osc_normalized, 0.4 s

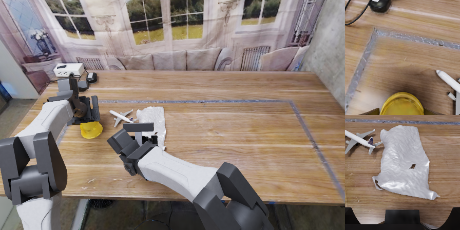R 429 132 32, 75 0 -66, 2 -100 2, 47. L 590 387 46, 64 14 -76, 22 -97 0, 74. Camera 40 18 669, 69 2 -72, 2 -100 -1

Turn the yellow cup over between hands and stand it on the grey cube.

[-0.002, 0.000, -0.011, 0.000, 0.000, 0.000, 0.92, -0.002, 0.000, -0.037, 0.000, 0.000, 0.000, -0.99]
